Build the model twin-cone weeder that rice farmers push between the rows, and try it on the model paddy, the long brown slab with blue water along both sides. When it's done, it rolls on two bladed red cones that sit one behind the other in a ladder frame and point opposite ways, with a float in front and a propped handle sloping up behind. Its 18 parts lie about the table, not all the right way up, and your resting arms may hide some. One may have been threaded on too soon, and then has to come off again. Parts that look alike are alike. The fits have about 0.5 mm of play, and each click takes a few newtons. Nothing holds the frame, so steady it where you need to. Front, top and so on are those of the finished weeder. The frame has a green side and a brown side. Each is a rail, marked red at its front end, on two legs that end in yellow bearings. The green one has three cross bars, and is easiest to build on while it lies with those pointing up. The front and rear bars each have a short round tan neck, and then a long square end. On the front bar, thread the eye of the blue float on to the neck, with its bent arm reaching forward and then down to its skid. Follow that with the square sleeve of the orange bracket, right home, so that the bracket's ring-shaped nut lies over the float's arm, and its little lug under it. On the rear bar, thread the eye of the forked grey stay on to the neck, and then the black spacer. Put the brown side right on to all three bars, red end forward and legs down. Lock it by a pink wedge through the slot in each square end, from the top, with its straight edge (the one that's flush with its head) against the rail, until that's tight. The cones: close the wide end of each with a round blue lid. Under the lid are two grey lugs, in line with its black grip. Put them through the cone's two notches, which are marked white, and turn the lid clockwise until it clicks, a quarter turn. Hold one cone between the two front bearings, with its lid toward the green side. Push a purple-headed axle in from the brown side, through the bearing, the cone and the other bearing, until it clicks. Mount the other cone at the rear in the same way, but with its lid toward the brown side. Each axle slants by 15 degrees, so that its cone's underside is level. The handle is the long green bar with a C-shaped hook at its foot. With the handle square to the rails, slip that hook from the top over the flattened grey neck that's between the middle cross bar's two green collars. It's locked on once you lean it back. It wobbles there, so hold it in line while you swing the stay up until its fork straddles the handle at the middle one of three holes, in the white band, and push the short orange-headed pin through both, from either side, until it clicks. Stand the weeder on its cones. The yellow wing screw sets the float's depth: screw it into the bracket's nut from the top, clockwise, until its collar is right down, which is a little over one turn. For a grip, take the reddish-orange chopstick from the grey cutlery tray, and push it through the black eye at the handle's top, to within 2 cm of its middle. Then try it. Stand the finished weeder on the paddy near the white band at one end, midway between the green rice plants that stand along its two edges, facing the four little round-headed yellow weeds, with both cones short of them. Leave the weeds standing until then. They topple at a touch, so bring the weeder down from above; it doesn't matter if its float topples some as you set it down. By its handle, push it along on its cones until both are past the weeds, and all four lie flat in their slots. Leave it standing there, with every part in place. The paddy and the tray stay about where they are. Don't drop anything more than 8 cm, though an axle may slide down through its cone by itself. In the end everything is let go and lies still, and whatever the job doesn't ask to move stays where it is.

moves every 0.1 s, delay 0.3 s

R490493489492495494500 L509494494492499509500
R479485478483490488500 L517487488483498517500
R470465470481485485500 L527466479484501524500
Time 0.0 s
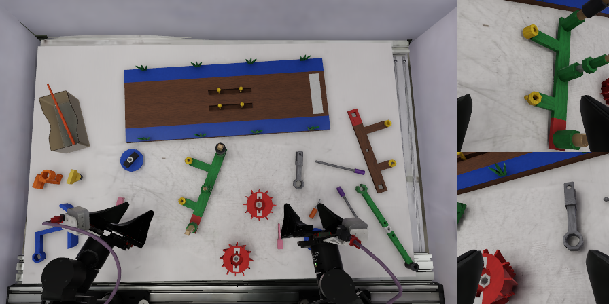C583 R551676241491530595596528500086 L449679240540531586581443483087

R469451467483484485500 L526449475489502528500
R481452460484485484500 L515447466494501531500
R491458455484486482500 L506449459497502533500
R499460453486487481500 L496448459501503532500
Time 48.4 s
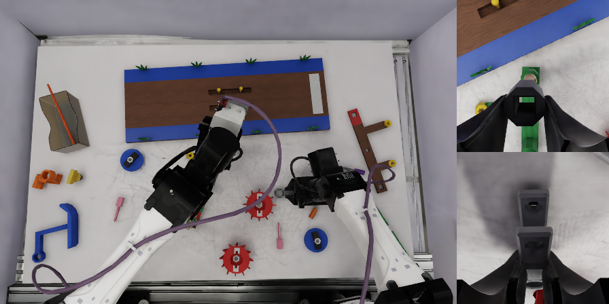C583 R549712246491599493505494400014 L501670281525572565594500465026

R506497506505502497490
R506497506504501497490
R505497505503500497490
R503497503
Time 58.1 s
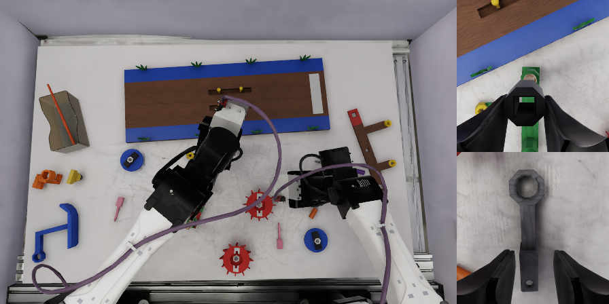C583 R551703251457590501495497600033 L501670281525572565594500465026

R499513495497501499500
R499514494496501499500
R499515492496500498500
R499514493496501499500
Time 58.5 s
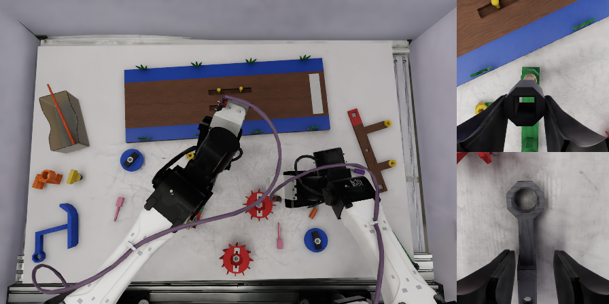C583 R549706252456590501494496600033 L501670281525572565594500465026

R500511494497501499500
R501508496497501499500
R501507496498501499500
R502506496497501499500
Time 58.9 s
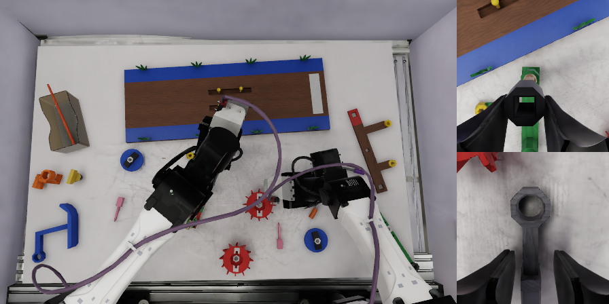C583 R549708251457590499493497600033 L501670281525572565594500465026

R502506496497501499500
R501505496498501499500
R501504497
R501502498
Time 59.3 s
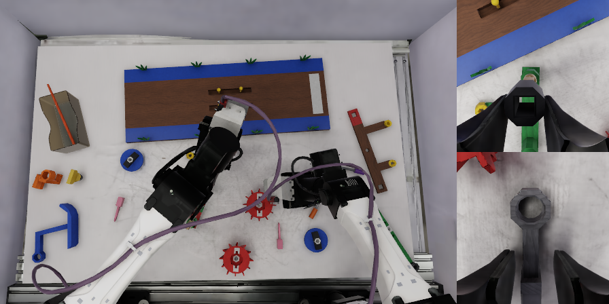C583 R549709251457590499493498600033 L501670281525572565594500465026

hold
hold
hold
hold
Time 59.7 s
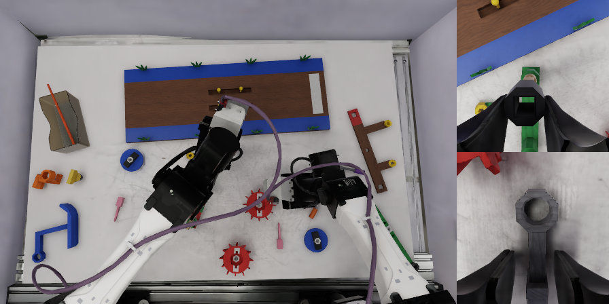C583 R549710250457590498494500600033 L501670281525572565594500465026

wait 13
R500498501500500500466
R500499501500500500466
R500498501500500500477
R500498501500500500486
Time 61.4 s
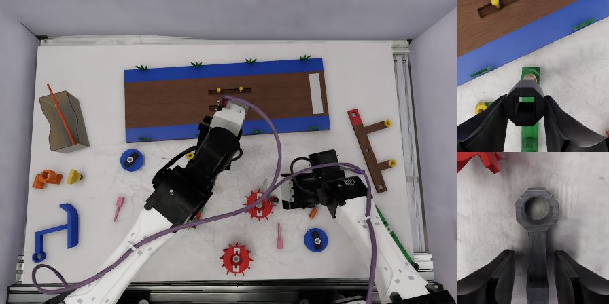C583 R549710250457590498494500600023 L501670281525572565594500465026

R500498501500500500486
R500498501500500500486
R500487498499500500490
R501475494497500499490
R500467498499500500490
R499462504502500500490
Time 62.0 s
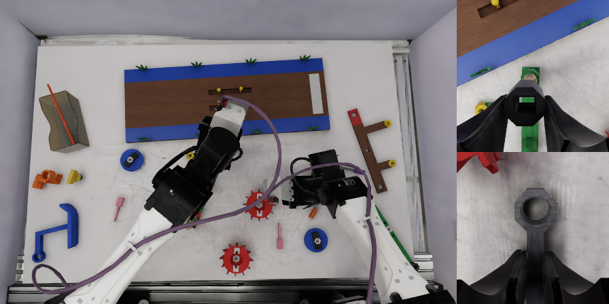C583 R549710250457590498494500600014 L501670281525572565594500465026

R499472503
R500484500
R500493497
R501495498
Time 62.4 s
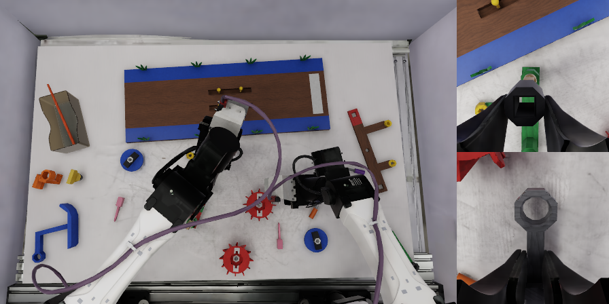C583 R549703250458591498494499600014 L501670281525572565594500465026

R500495500
R500495501
R500496502
R500497502
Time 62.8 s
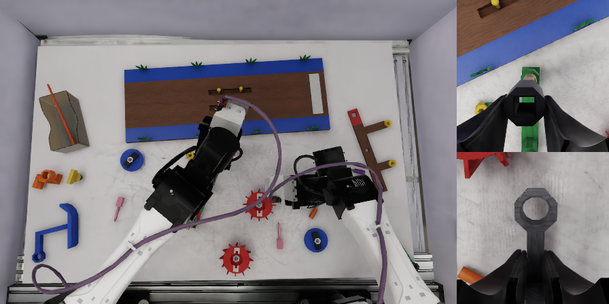C583 R549701250458591498494500600014 L501670281525572565594500465026

R500498501
hold
hold
R490483515498509499490 L492499470493508505490
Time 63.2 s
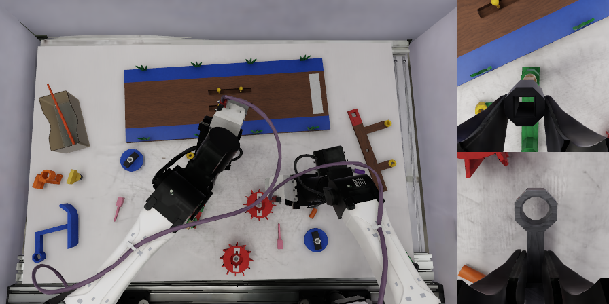C583 R549701250458591498494500600014 L501670281525572565594500465026

R480467530496518497490 L484498440487516510490
R466453544496523498490 L474495417483521512490
R459458545494525498490 L468487404483523512490
R456468535490527499490 L467483404484523510490
R454471529489529500490 L464488407484523510490
